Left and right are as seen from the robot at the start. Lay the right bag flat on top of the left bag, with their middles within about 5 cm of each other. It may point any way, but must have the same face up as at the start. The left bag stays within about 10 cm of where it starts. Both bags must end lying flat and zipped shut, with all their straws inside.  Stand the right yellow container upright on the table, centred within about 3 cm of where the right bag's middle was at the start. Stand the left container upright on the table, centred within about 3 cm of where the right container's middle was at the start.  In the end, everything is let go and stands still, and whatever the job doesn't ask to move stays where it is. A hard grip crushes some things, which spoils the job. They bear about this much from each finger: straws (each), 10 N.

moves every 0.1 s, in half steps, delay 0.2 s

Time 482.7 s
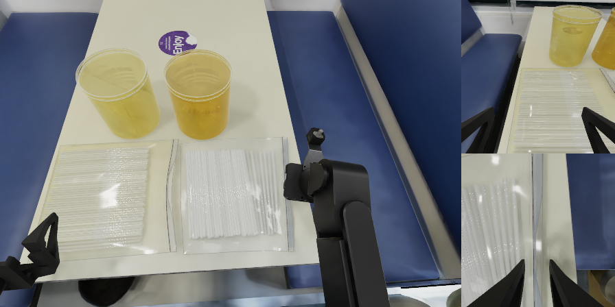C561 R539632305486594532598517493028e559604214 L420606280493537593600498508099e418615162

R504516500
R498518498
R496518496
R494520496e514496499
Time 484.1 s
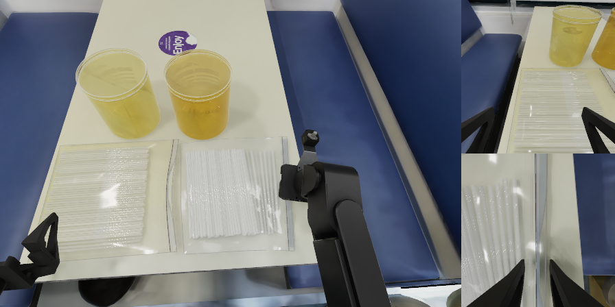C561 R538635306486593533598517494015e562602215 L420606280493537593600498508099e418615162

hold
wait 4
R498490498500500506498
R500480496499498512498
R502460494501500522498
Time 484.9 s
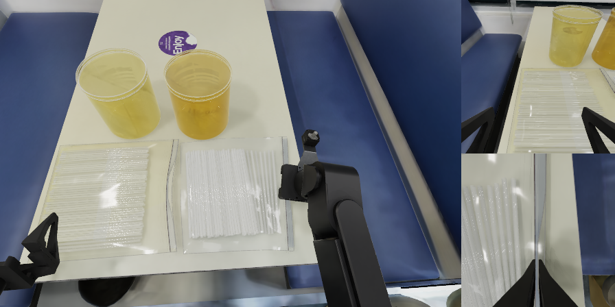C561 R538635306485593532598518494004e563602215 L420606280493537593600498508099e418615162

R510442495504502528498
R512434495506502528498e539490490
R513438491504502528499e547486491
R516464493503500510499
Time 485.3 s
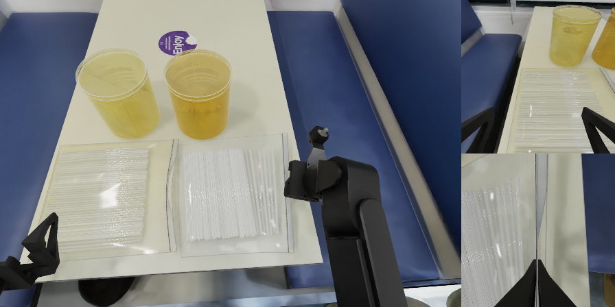C561 R537626305466588532592538494002e565602214 L420606280493537593600498508099e418615162

R500486498
R494498498
R494498498
R494498498
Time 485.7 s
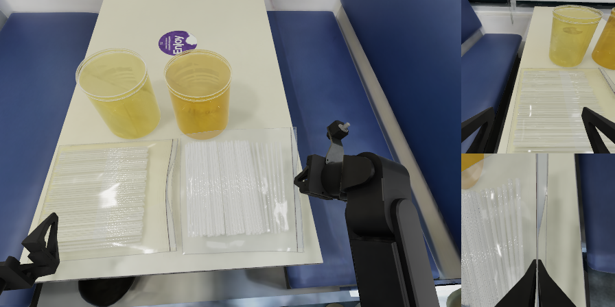C561 R539622304462587533591542494002e570600213 L420606280493537593600498508099e418615162

R494498498
R492500498
R494502498
hold
hold
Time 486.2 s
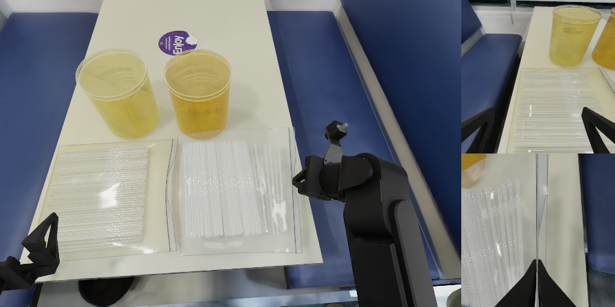C561 R538622303462586533591542495002e570600213 L420606280493537593600498508099e418615162

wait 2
R478498499
R456498495
R430500494
R420502491e489496515
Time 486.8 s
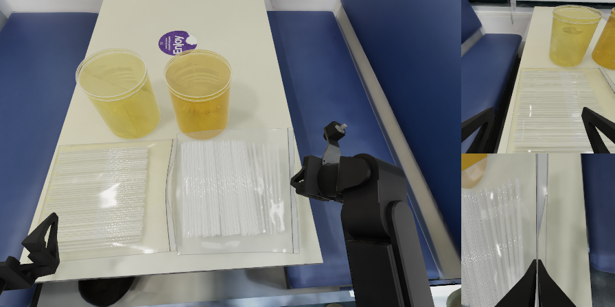C561 R535621303462586534590543493002e568601213 L420606280493537593600498508099e418615162

R416502489e495492518
R450498493500492496499
R456494499
R438492502
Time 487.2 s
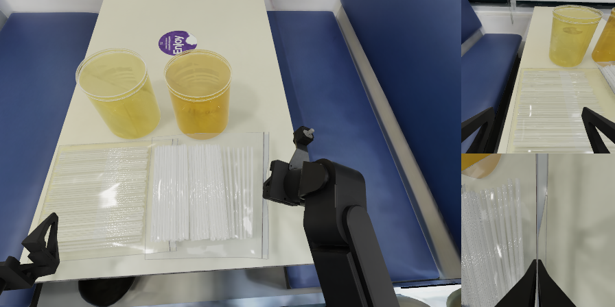C561 R522623301461587532590543494002e564602215 L420606280493537593600498508099e418615162

R412490501e474492531
R440486505e496484530
R450482507504494498499
R449484511
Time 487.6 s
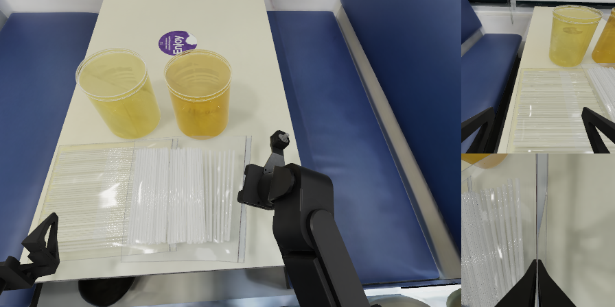C561 R508624299461587530590543494002e559602217 L420606280493537593600498508099e418615162

R424486506
R440490505e482486529
R448492507e488482531
R452494507
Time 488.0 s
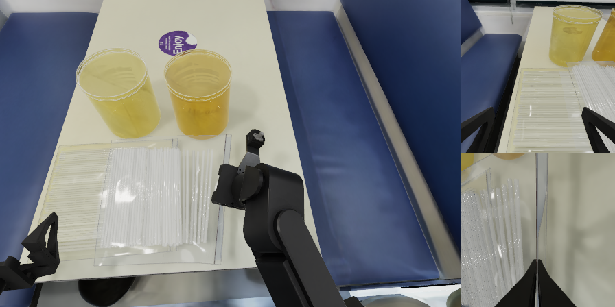C561 R497622299460586532590544494002e554601220 L420606280493537593600498508099e418615162

R431496508
R444498505
R450500507
R457502516e476482531
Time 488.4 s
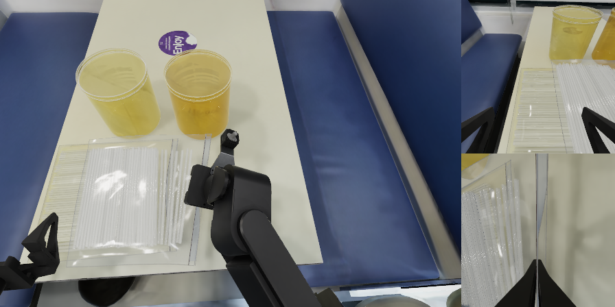C561 R486622298459586531589545495002e548600224 L420606280493537593600498508099e418615162

R445500513e472478534
R447498509
R467500508
R480510507
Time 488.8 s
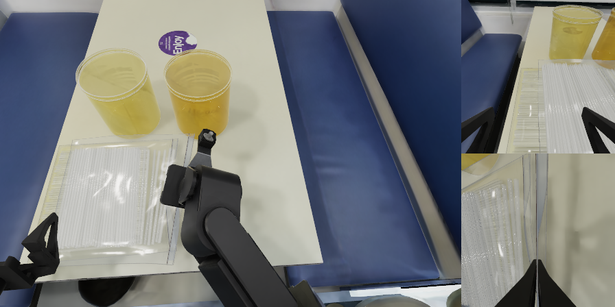C561 R477622299461586533590543495002e543599227 L420606280493537593600498508099e418615162

R485512509
R484512507
R486512505e497488516
R486510505e501486516
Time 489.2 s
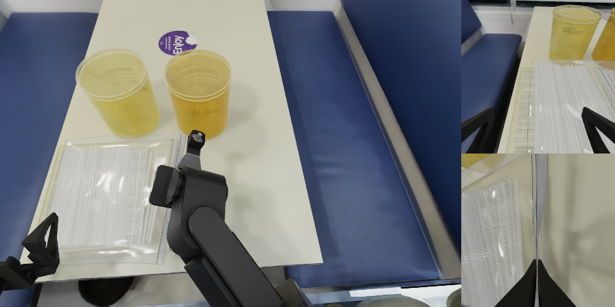C561 R474624299461586533590543494002e540599228 L420606280493537593600498508099e418615162

R491508510
R497508514
R495508510
R492502508
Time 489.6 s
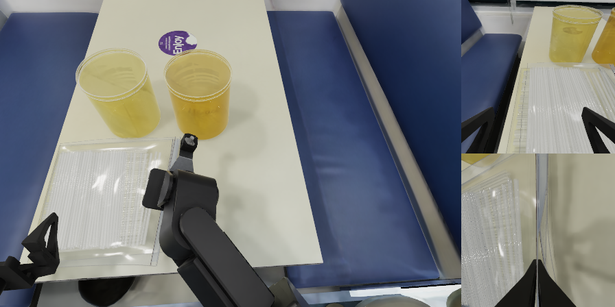C561 R472627299461586533590543494002e539598228 L420606280493537593600498508099e418615162

R494498506
R498496508
R498496508
R498496508
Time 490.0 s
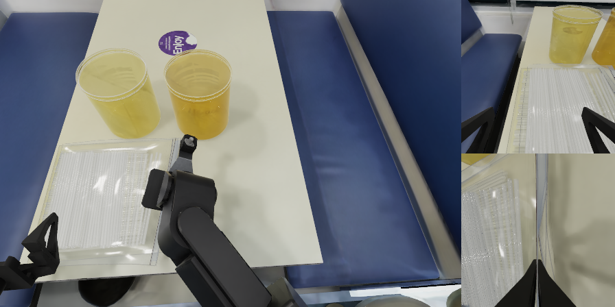C561 R471628299461586532590543494002e538598229 L420606280493537593600498508099e418615162

R498496508
R500496506
hold
hold
hold
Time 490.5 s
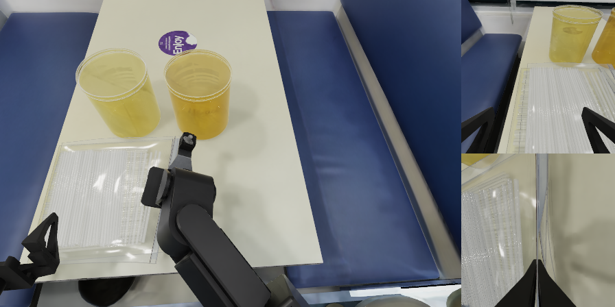C561 R471627300462586532590542494002e538597229 L420606280493537593600498508099e418615163

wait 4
R500500500500500500527 L503494516498500500460
R500500500500500500527 L506488532496498500460
R506490496500500500520 L509476557494498500460
R510480493 L520472571492498498470
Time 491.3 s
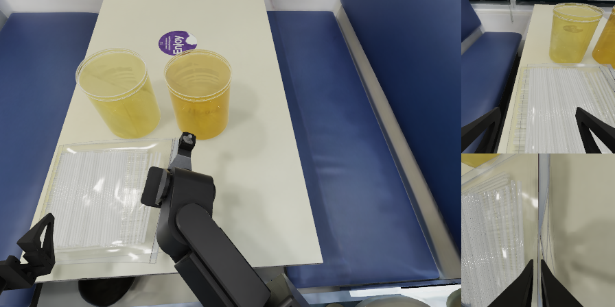C561 R471627300462586533591542494024e538597230 L420605282492539592600499509064e419615167

R510478495 L521478557496498498486
R524456505506500496500 L523482557494500498500
R534440508506500494500 L519486559490498499500
R533442516510500495500 L519484557494500498500
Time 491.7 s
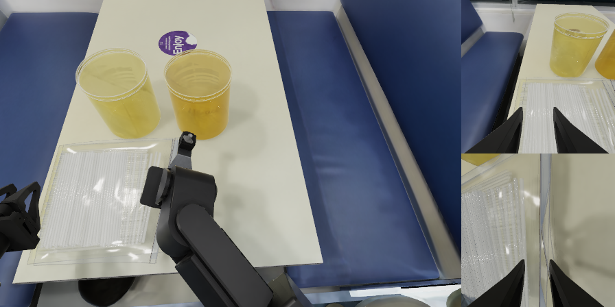C561 R472624298461587529590542494028e540596231 L421600293490543590599499511034e420614181

R534450530512500493500e536466534 L523478553496500498500
R540460538511502489500e536456540 L519488549492498498500
R549452551513500485500 L523490555490500497500
R532468534509502490500 L520484541e495482548
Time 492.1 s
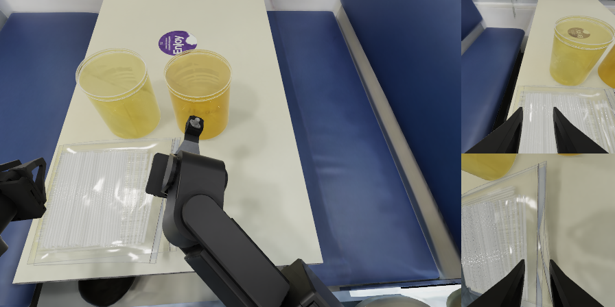C561 R478614303466587535593537496028e544591236 L422597303489548587599499514034e421612193

R530476528505502490500 L516488539496500500500e493482546
R540476534505500488500 L515494545492500502500
R555462553511504485500 L507490558490498501500
R546474541509506488500e529458526 L508482543
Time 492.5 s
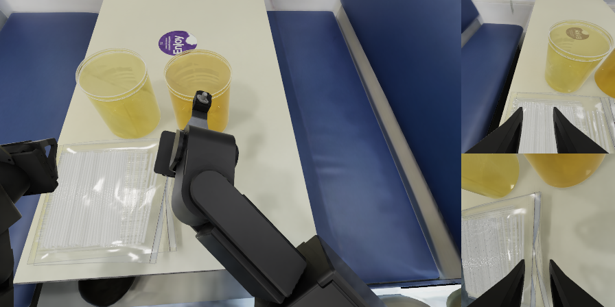C561 R483607310470587539594533499028e549584242 L425595311489552585599498514034e422609202

R536482532505502488500e527458526 L512490539496500500500
R542480536505500486500 L514500543492500500500
R555464555509504484500 L517496559490500497500e498462562
R540476536505504490500 L516484543e495470546
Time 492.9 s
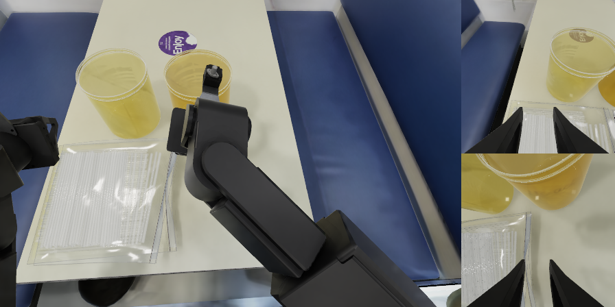C561 R489600318477587544597526500028e553576247 L425593319487555582599499516034e422604212

R534486538505504490500 L512494541494502502500
R537488548507502486500 L503506544490498501500
R548478563507506484500e508448527 L505504558488498499500
R538482542505506490500e511458519 L508490541
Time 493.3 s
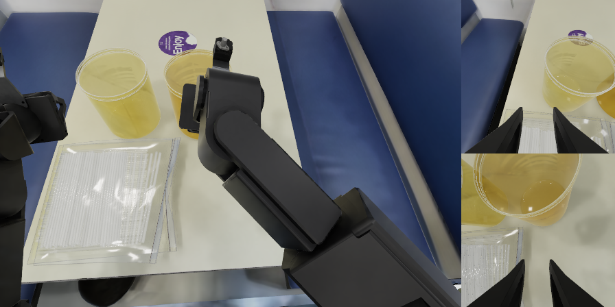C561 R495595326482586548598519502028e554569251 L426591328487558580598499517034e422598220

R534494544505504488500 L510498539494500500500
R531502556507502486500 L509510547492498500500
R534504562503504486500 L509510555490498499500e499452550
R521496545502504492500 L510494541e496460540
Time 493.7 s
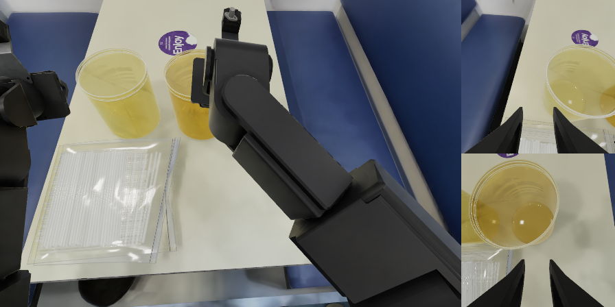C561 R501591337490584554599511501028e554562255 L425591336486562577598499519034e422592228

R512502535502504494500 L506500530494502500500
R508512531500502492500 L498508528492500500500
R508510531500502492500 L496514526492498500500
R510504529502502494500 L498500526
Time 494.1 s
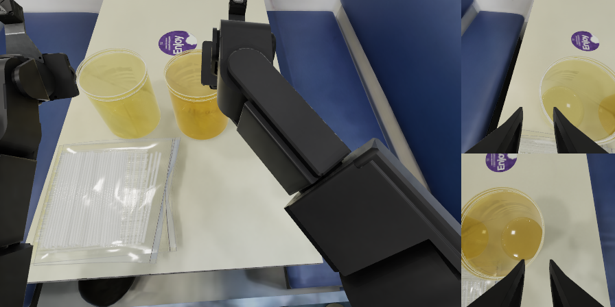C561 R504590345495582556600505501028e551557257 L426590343486564575598499519034e422585235

R511508523 L501500520
R507510516498502496500 L503504514
R505508512 L505504512496500498500
R503502514500502498500 L507500514
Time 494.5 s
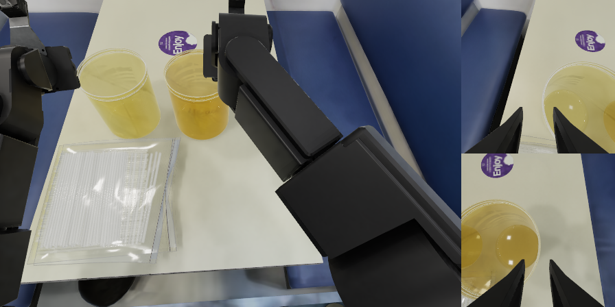C561 R505590350498582558600502501028e548554259 L425590347484565574598500520034e421581238

R503504514502502498500 L507498516e495476516
R503506512 L509500515498502498500e495478516
R502506506 L502500508
R502504502 L496500504
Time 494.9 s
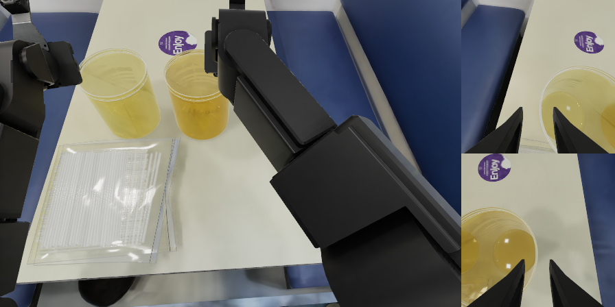C561 R505590353499581559600501501028e546552260 L426590350486566574598499520034e421579240

L496498502
L496498502
L496498502
L496498502
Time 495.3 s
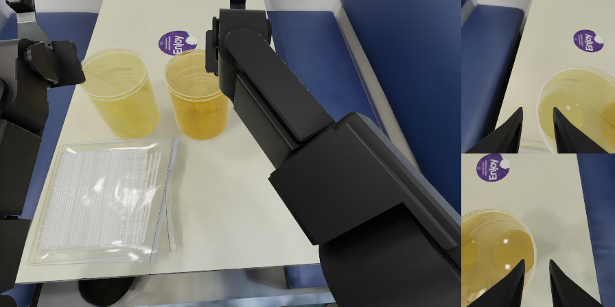C561 R506590353500581559600501500028e545552260 L426590350486566573598499520034e421578241

L496498502
L496498500
L496500500
L496500500
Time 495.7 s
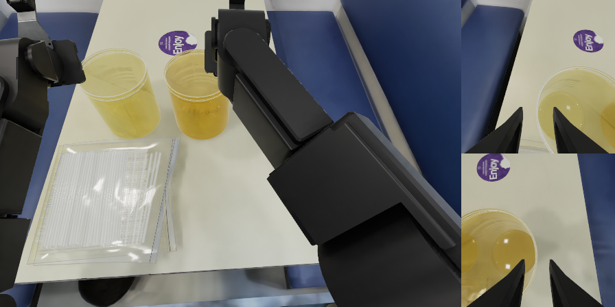C561 R506591353499581559600501500028e545552260 L426590350486566573598499520034e421578241

hold
hold
hold
hold
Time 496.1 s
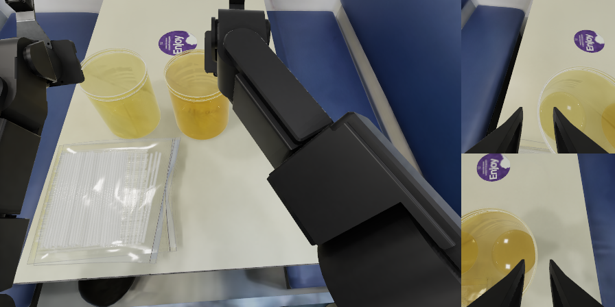C561 R506591353499581559600501500028e544552260 L426590350485566573598500520034e421577241

R500510504500500498507 L500508504
R499518510500500498507 L497516510
R499528514 L499528514
R501528516 L499530516
R505522514 L501528514
R507508510 L506520508
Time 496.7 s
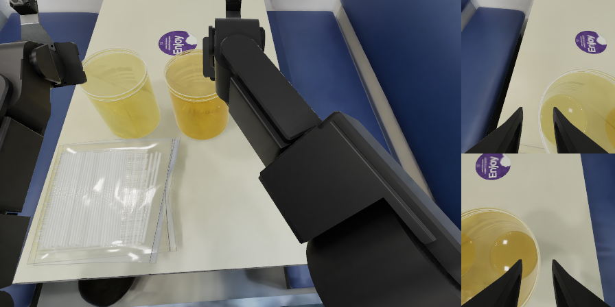C561 R504596356500581559600499501034e542552260 L425593353485565574598500520034e421576242

R505504510 L508516506
R501504512 L510514507
R499506510 L510514509
R501506510 L512514509
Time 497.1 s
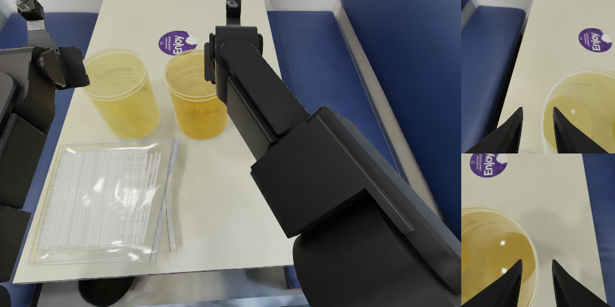C561 R505599357500581559600499501034e538550261 L424596355484566574598501520034e421574243

R503506510 L512514509
R503506510 L512516507
R504502506 L514512505
R504498502 L516506501
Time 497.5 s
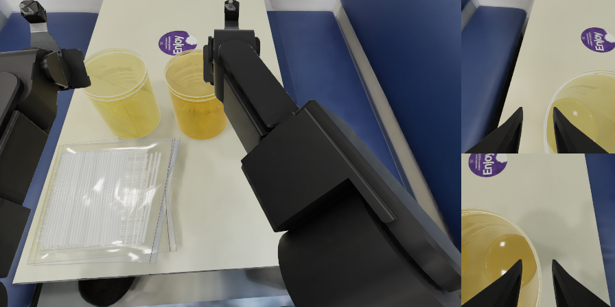C561 R504601359500581559600499501034e535549261 L423599356483566574598502521034e421573244

R502494502 L518500501
R502494504 L518498501
R502492504 L518498501
R502494502 L518498503e504494504
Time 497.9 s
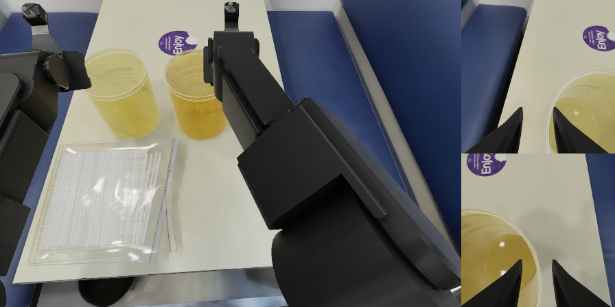C561 R505602359500581558600499501034e534548261 L422600356483566573598502521034e421572244

R498494502 L518498503e502494504
L510496503
L504500500
L504502498
